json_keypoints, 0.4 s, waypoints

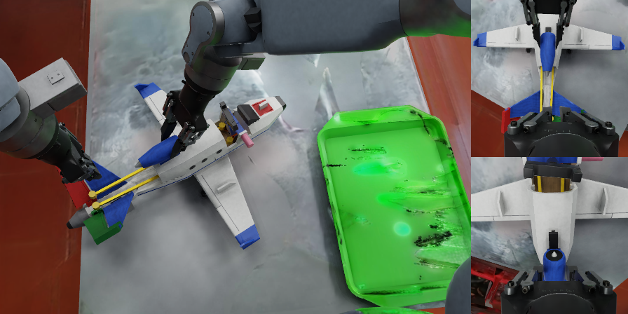R 486 24 158, -9 50 -86, -99 -17 0, 34. L 444 150 245, 4 -16 -99, -98 -20 -1, 13. Camera 113 41 900, 38 -16 -91, -38 -92 0
{"right": {"points": [496.5, -35.5, 261.7, 512.9, 28.4, 157.9, 459.7, 19.4, 158.0]}, "left": {"points": [439.3, 169.9, 363.4, 428.0, 147.1, 245.0, 460.5, 153.9, 245.2]}}

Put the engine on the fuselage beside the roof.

{"right": {"points": [499.2, -44.9, 261.6, 498.8, 16.4, 157.9, 479.1, 13.0, 158.0]}, "left": {"points": [439.4, 169.8, 363.4, 428.1, 147.1, 244.9, 460.8, 153.9, 245.2]}}
